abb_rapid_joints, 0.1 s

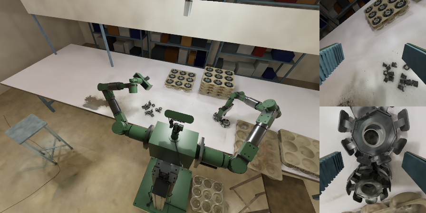R joints 26 70 -49 -70 129 67 -25, 552 -357 59, 0 -1 -100, 83 -56 1, 86. L joints -29 43 -23 -127 -82 102 -44, 458 361 359, 78 -3 -63, -35 -85 -40, 86. Camera -407 -39 1101, 63 21 -75, 33 -95 1
T_ROB_R: MoveAbsJ [26.2,70.0,-48.6,-69.5,129.3,67.0,-25.5], vmax, fine, tool0;
T_ROB_R: g_MoveTo 85.8;
T_ROB_L: MoveAbsJ [-29.4,43.0,-23.1,-126.6,-82.4,102.5,-43.5], vmax, fine, tool0;
T_ROB_L: g_MoveTo 85.9;

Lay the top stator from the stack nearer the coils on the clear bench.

T_ROB_R: MoveAbsJ [25.8,70.2,-48.7,-69.3,129.3,66.8,-25.2], vmax, fine, tool0;
T_ROB_L: MoveAbsJ [-29.2,42.8,-23.2,-127.0,-82.4,102.4,-43.5], vmax, fine, tool0;
